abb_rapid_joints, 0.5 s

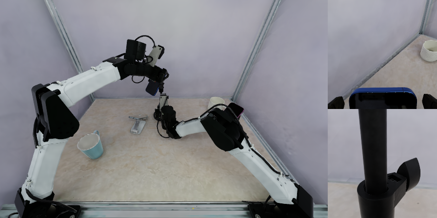R joints 47 154 106 49 36 -1, 538 18 103, 98 17 0, 17 -98 0, 16. L joints -35 129 134 -28 3 8, 530 22 320, 72 -57 -39, -65 -75 -12, 92. Camera -84 1 575, 77 0 -64, 0 -100 0
T_ROB_R: MoveAbsJ [46.8,154.2,105.7,49.2,36.3,-0.8], vmax, fine, tool0;
T_ROB_R: g_MoveTo 15.6;
T_ROB_L: MoveAbsJ [-34.9,128.8,134.0,-27.8,2.7,8.5], vmax, fine, tool0;
T_ROB_L: g_MoveTo 92.0;

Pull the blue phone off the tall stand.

T_ROB_R: g_MoveTo 0.0;
T_ROB_L: MoveAbsJ [-34.9,129.2,134.0,-27.9,2.8,8.6], vmax, fine, tool0;
T_ROB_L: g_MoveTo 88.1;
